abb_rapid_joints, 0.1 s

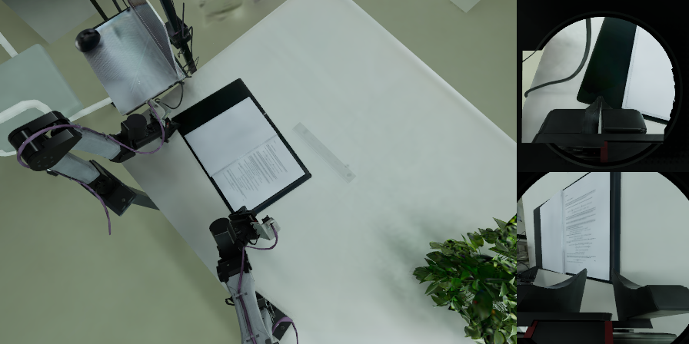R joints 59 74 32 -10 39 77, 225 -130 81, 79 9 -61, -29 -82 -50, 48. L joints -9 93 13 54 -2 -5, 336 296 22, 89 -12 -44, -9 -99 7, 0. Camera 191 -198 1015, 18 13 -98, 60 -80 0
T_ROB_R: MoveAbsJ [59.0,73.7,32.0,-9.6,39.1,77.4], vmax, fine, tool0;
T_ROB_R: g_MoveTo 48.4;
T_ROB_L: MoveAbsJ [-9.4,93.4,13.3,54.2,-1.7,-5.4], vmax, fine, tool0;
T_ROB_L: g_MoveTo 0.0;

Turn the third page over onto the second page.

T_ROB_R: MoveAbsJ [58.2,75.5,28.0,-6.0,37.8,75.8], vmax, fine, tool0;
T_ROB_R: g_MoveTo 48.5;
T_ROB_L: MoveAbsJ [-9.4,94.6,12.8,53.7,-1.7,-5.4], vmax, fine, tool0;
